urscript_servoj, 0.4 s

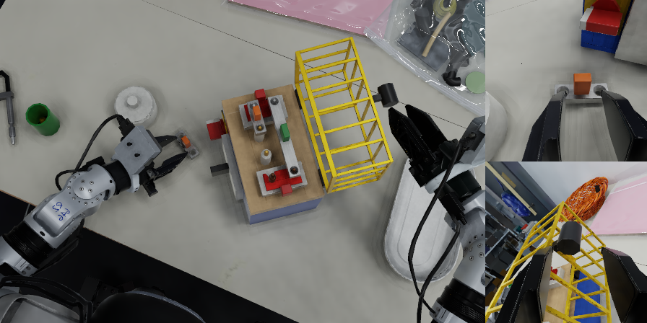R joints -58 -53 6 35 76 53 45, 412 -153 222, 63 77 -8, 56 -52 -64, 39. L joints -8 46 -13 -14 -34 20 -9, 308 143 27, 76 -49 -43, -54 -84 0, 28. Camera 101 -53 940, 24 9 -97, 37 -93 0
servoj([-1.0125, -0.9256, 0.0979, 0.6101, 1.3259, 0.9206, 0.7897]) # right
rq_move(134) # right
servoj([-0.1366, 0.7958, -0.2278, -0.2366, -0.5930, 0.3459, -0.1567]) # left
rq_move(168) # left

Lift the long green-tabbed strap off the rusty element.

rq_move(131) # right
servoj([-0.3051, 0.9757, -0.0605, -0.6542, -1.0223, 0.8675, 0.0212]) # left
rq_move(165) # left
